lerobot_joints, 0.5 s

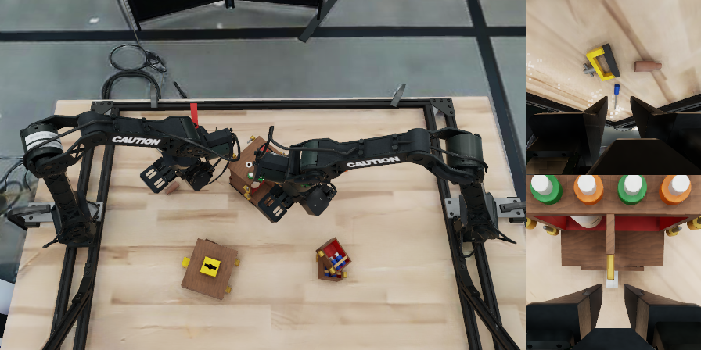R joints -9 119 88 -46 8 -146, 87 -26 64, 17 20 -97, 73 -68 -1, 22. L joints 24 102 61 -57 -26 67, 174 248 60, 34 32 -89, -70 71 -1, 33. Camera -309 19 1022, 42 1 -91, -1 -100 -1
{"right_j1.pos": -8.8, "right_j2.pos": 118.8, "right_j3.pos": 87.5, "right_j4.pos": -46.3, "right_j5.pos": 7.8, "right_j6.pos": -145.8, "right_grip.pos": 27, "left_j1.pos": 24.0, "left_j2.pos": 102.5, "left_j3.pos": 60.6, "left_j4.pos": -57.5, "left_j5.pos": -25.9, "left_j6.pos": 67.0, "left_grip.pos": 42}

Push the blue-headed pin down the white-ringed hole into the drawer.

{"right_j1.pos": -8.8, "right_j2.pos": 118.8, "right_j3.pos": 87.5, "right_j4.pos": -46.3, "right_j5.pos": 7.8, "right_j6.pos": -145.8, "right_grip.pos": 28, "left_j1.pos": 25.2, "left_j2.pos": 103.2, "left_j3.pos": 59.2, "left_j4.pos": -55.2, "left_j5.pos": -26.1, "left_j6.pos": 68.9, "left_grip.pos": 41}
